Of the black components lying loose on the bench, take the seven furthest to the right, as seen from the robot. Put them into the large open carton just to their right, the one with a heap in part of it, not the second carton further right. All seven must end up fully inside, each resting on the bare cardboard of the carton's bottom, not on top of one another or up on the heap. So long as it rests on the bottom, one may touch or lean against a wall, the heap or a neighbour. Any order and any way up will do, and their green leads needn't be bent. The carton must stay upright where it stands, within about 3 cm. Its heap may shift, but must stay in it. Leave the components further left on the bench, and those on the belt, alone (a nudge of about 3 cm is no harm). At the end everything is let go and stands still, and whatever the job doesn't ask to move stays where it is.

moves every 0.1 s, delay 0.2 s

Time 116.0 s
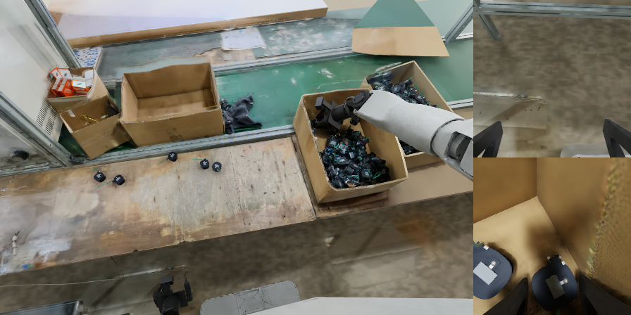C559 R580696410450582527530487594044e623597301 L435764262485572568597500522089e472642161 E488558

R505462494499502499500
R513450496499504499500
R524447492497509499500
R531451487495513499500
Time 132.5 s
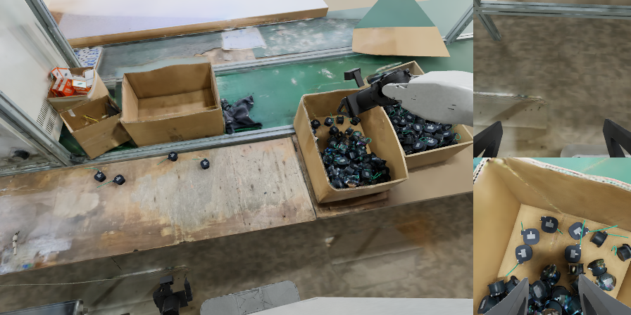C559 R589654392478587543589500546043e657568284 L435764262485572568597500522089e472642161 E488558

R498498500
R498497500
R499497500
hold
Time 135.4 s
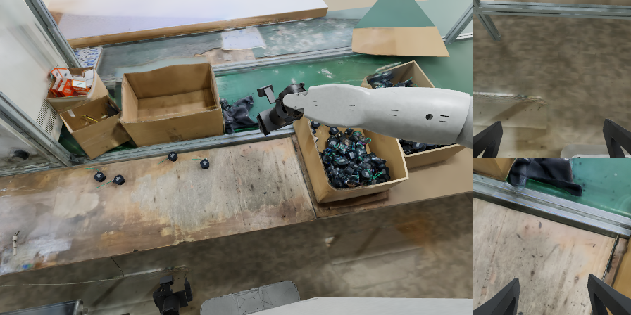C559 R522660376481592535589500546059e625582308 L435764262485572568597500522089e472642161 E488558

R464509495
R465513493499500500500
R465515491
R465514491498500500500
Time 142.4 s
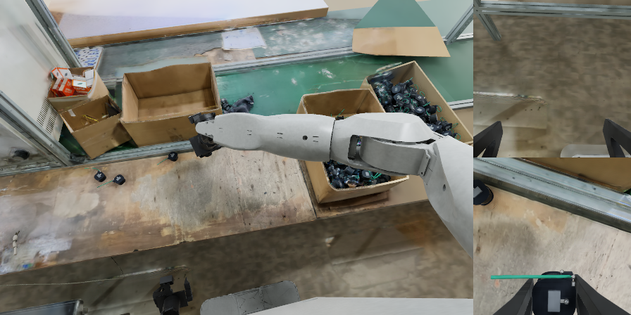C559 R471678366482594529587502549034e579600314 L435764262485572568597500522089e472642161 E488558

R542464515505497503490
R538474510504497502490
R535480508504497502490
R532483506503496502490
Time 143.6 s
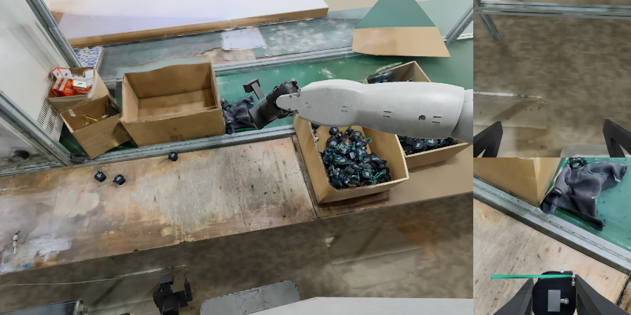C559 R513653379466585540578502562034e625579310 L435764262485572568597500522089e472642161 E488558

R540497511500497499490e523494485
R540498510500497499490e521495485
R540501508499497498490
R541505506498497497490
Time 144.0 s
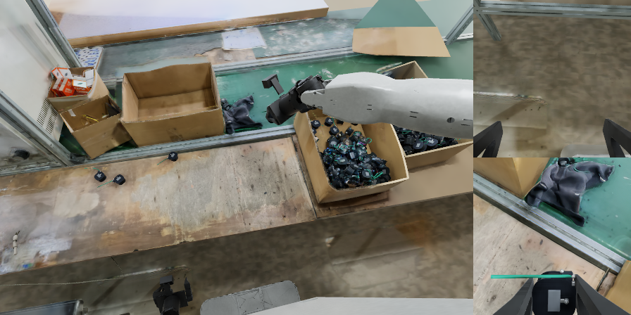C559 R527651383463584539574501568034e634575305 L435764262485572568597500522089e472642161 E488558

R540502509497497497490
R538497511498497497490
R538495513498498496490
R538497511497497496490
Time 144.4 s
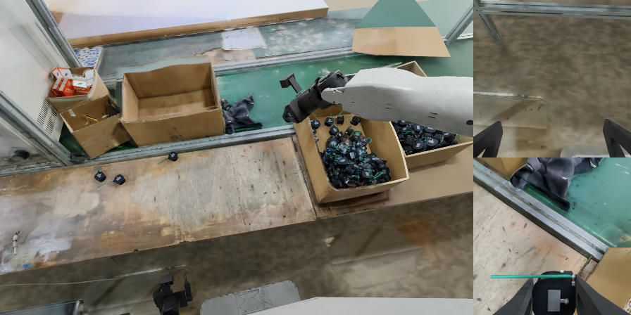C559 R541653385463587534570502572034e641572301 L435764262485572568597500522089e472642161 E488558

R539499510497497496490e508496493
R540500510496498495490e507497493
R540504508495498495490
R540508506495497494490
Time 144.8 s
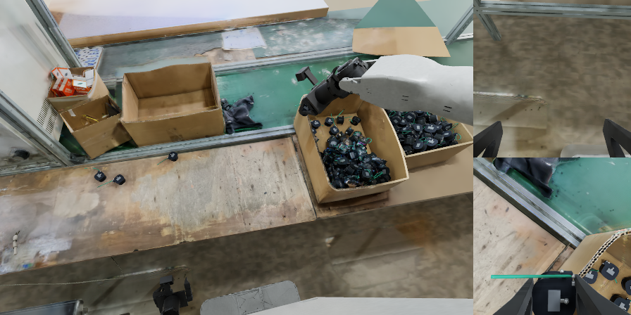C559 R555651391465589529565501576034e644568299 L435764262485572568597500522089e472642161 E488558

R537504509496497494490
R537501512497498494490
R535505512497498495490e499503500
R533511510496498495490e497508500
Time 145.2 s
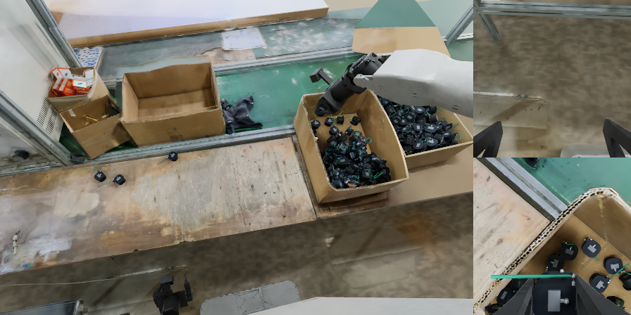C559 R570655393471593521561501579034e645567298 L435764262485572568597500522089e472642161 E488558

R527527504496498495490
R521539498495497494490
R508540497496497496490
R499536499497497497490e483522507
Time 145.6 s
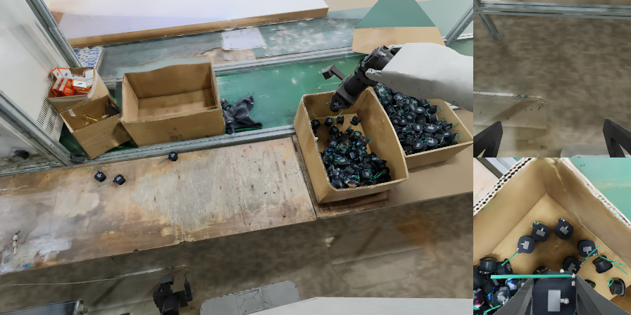C559 R584659398478596517559500580034e644568299 L435764262485572568597500522089e472642161 E488558

R496537499497497498490e483525505
R497544495497497498490
R501548492497498497490
R499543493497498498490
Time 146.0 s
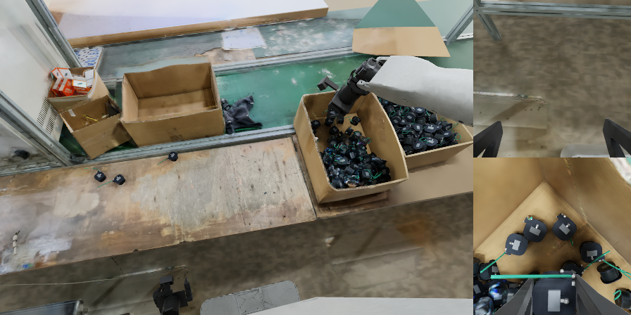C559 R584672399480597514556500583034e638575302 L435764262485572568597500522089e472642161 E488558

R498536497
R497533499e484524499
R498528498e487523497
R499528493
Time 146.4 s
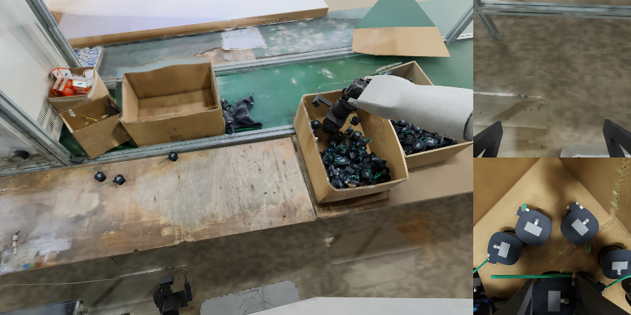C559 R585688398483598511554500584034e632583303 L435764262485572568597500522089e472642161 E488558

R501524490
R500517495
R500508498500500500514
R499502500500500500508
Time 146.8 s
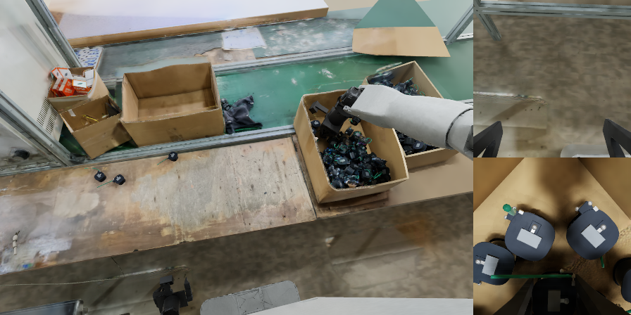C559 R585696397483598510554501584034e628589303 L435764262485572568597500522089e472642161 E488558

R499501499500500500507
R498501498
R498501498
R499501498
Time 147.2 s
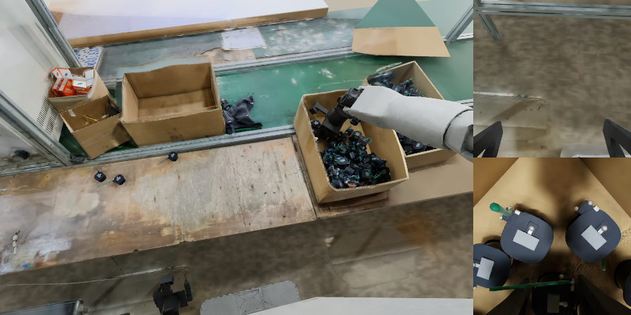C559 R585697397482598510554501584041e627589303 L435764262485572568597500522089e472642161 E488558

R500489498
R500478498
R503459499
R507444503501502501500
R511437504504506504500
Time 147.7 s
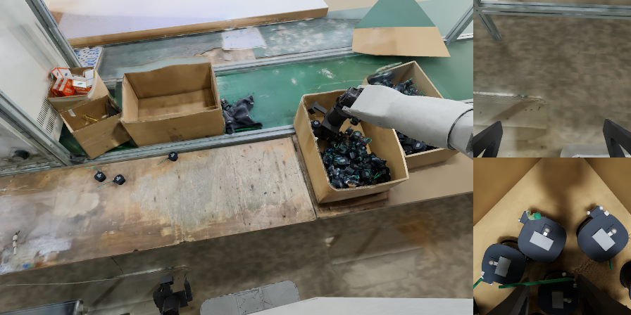C559 R583693395482598509553502585041e630587302 L435764262485572568597500522089e472642161 E488558

R515438502506509506500
R518442496506512507500
R520447492506513508500
R517449490507513508540
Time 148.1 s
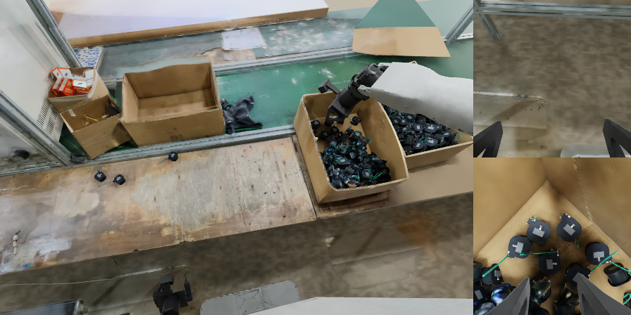C559 R585669398476595518560500580041e642578297 L435764262485572568597500522089e472642161 E488558

R516449490507512507540
R513453490505510506535e526474476
R512455492504508505516e521474480
R507467498503505503506
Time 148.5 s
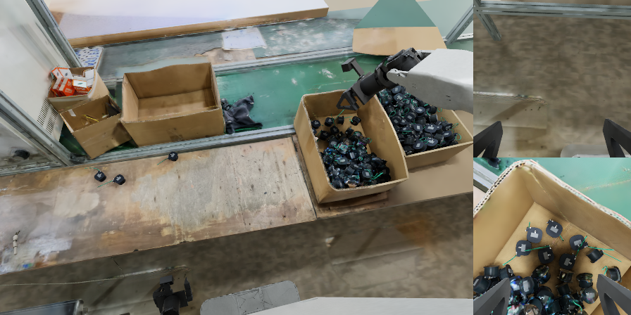C559 R590647396469590532573500568079e655571286 L435764262485572568597500522089e472642161 E488558

R502479502502501501500
R501496501
R499503497
R500502498
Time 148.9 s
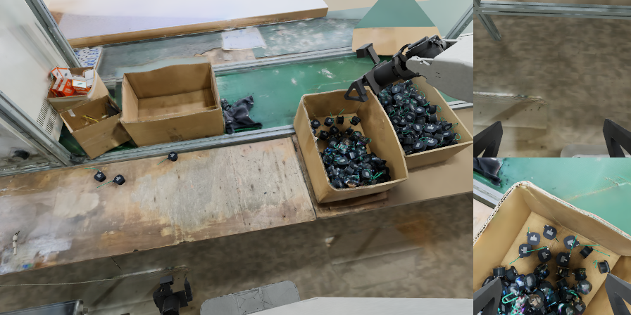C559 R592636395468587538577501564089e660565281 L435764262485572568597500522089e472642161 E488558

hold
hold
hold
hold
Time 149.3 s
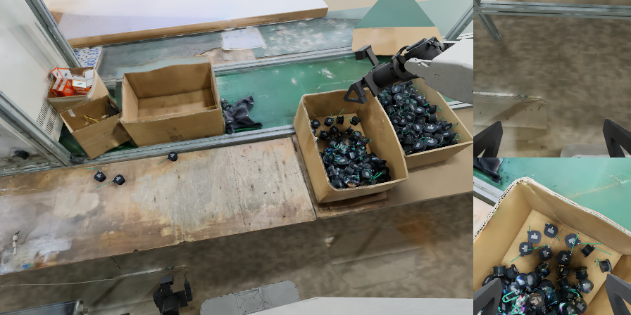C559 R592637395468587537577501564089e660566282 L435764262485572568597500522089e472642161 E488558

hold
hold
hold
hold
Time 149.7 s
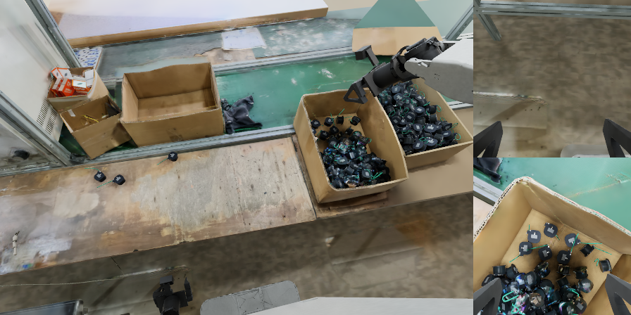C559 R592637395468587537577501564089e660566282 L435764262485572568597500522089e472642161 E488558

hold
hold
hold
hold
